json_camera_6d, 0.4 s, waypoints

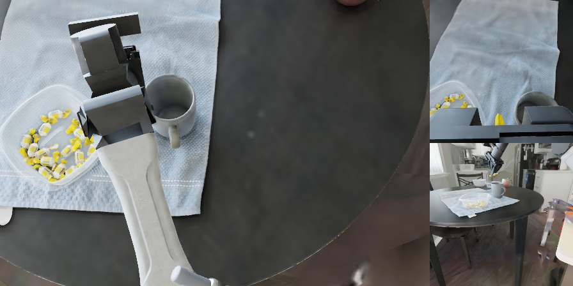R -140 -66 914, -12 -32 94, 98 -16 7, 12. Camera 1003, 0 -36 -93
{"arm": {"position": [-0.140, -0.066, 0.914], "rotation": [-0.130, -0.932, -0.339, 0.984, -0.164, 0.071], "gripper": 0.012}}

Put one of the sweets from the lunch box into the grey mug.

{"arm": {"position": [-0.102, -0.086, 0.932], "rotation": [-0.138, -0.922, -0.362, 0.982, -0.175, 0.071], "gripper": 0.000}}
